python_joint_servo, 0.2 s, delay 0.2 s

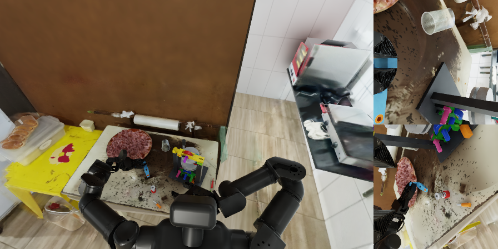R joints -113 -42 103 -158 45 2 62, 263 66 295, 49 58 -65, -69 72 12, 64. L joints 103 122 58 -52 80 -30 -57, 533 338 76, 35 -79 -50, -91 -41 0, 14. Camera -121 26 1207, 68 1 -73, 4 -100 2
right.servo_j([-1.973, -0.734, 1.802, -2.755, 0.793, 0.034, 1.081])
right.gripper.move(0.064)
left.servo_j([1.795, 2.136, 1.020, -0.913, 1.392, -0.532, -0.990])
left.gripper.move(0.014)

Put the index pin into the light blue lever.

right.servo_j([-1.897, -0.565, 1.885, -2.655, 0.866, 0.049, 1.108])
left.gripper.move(0.000)
